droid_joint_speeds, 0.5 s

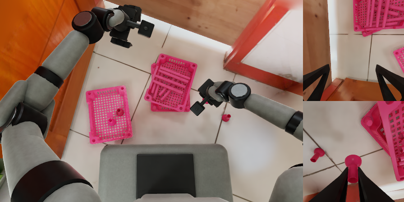R joints -34 55 -65 -105 -48 5 -62, 390 -202 117, 9 -9 -99, 73 68 1, 17. L joints -44 37 -39 -89 -22 3 -67, 580 107 310, 25 -34 -91, -86 34 -37, 89. Camera 121 57 942, 30 -2 -95, -1 -100 1

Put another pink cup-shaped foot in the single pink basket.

[0.01, -0.23, -0.14, -0.18, -0.08, 0.41, -0.21, 1.00, 0.00, 0.00, 0.00, 0.00, 0.00, 0.00, 0.00, 0.00]
